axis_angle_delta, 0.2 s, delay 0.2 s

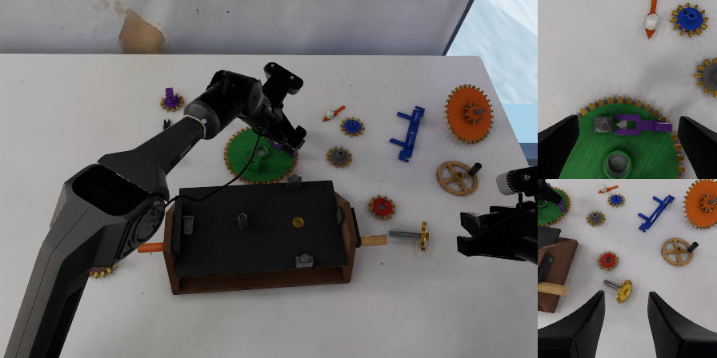R 236 -313 197, 65 14 -75, 20 -98 0, 39. L 505 -38 57, 37 -34 -87, -68 -73 0, 94. Camera 2 4 683, 52 -3 -85, -2 -100 2

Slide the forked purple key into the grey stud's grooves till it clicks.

right position: 0.0 0.0 0.0; gripper: 4.0
left position: -0.1 -0.1 -1.2; rotation: 0.68 0.13 -0.72 0.1; gripper: 9.6
